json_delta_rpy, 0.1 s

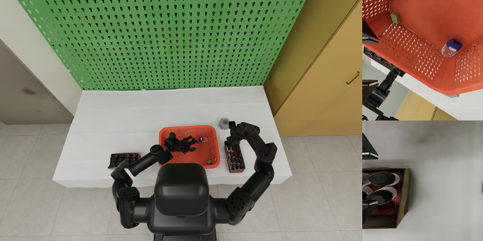R 487 -354 100, 3 -2 -100, 4 -100 2, 54. L 445 -91 205, 24 -80 -56, 56 -35 75, 52. Camera -89 -21 1403, 53 3 -85, 1 -100 -2

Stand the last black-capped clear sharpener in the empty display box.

{"right": {"position": {"x": -0.6, "y": 0.5, "z": 19.1}, "grip": 0.52}, "left": {"grip": 0.51}}
